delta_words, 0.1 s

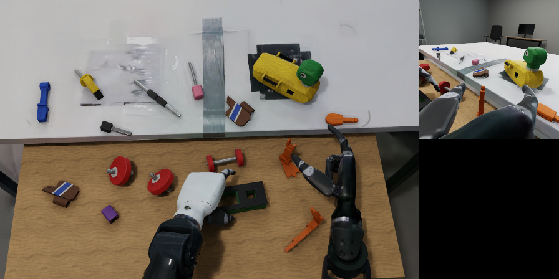R 207 845 376, -70 8 71, 71 -7 70, 88, tips 1 83 174, 2 185 182, -13 98 116, -31 103 119, -51 105 116. L 43 929 293, 66 74 12, 8 -22 97, 83, tips 34 71 179, 35 167 183, 37 94 119, 53 96 115, 70 102 111. Camera 905, 0 91 42, 100 0 0

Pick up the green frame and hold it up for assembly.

R left 2 up 1 L right 4 down 3 away 1 tipaway 0 close 3t500499500i500500500
